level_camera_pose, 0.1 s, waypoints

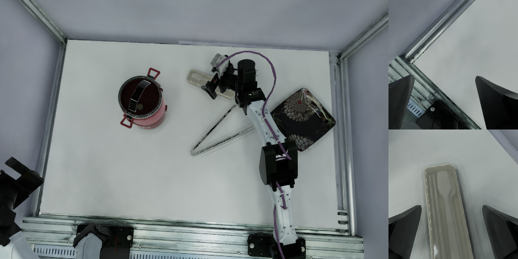R 59 968 414, -78 39 49, 52 -1 85, 89. L -488 753 3, -42 77 47, 74 -1 67, 89. Camera 1009, 0 98 21, 100 0 0
R515742354422539549552499585089 L378688251458577547574499567089

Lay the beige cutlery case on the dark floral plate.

R515747352422541547552501585090 L378688251458577547574500567090
